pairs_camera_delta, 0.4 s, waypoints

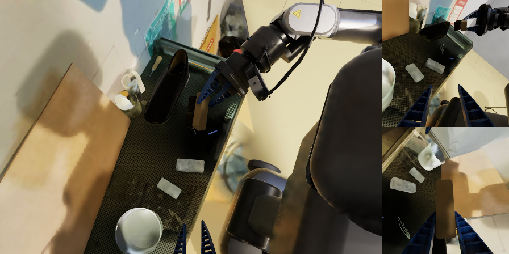R 35 -62 642, -71 68 17, -56 -40 -73, 31. L 7 235 582, 3 -76 65, 87 -30 -38, 44. Camera 777, 0 -31 -95

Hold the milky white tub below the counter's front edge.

R: position x=+19 y=-11 z=+47 rotation rx=-8.5 ry=+30.3 rz=+4.2 grip=-31 | L: position x=-64 y=+40 z=+20 rotation rx=-13.8 ry=-19.8 rz=+1.7 grip=-7
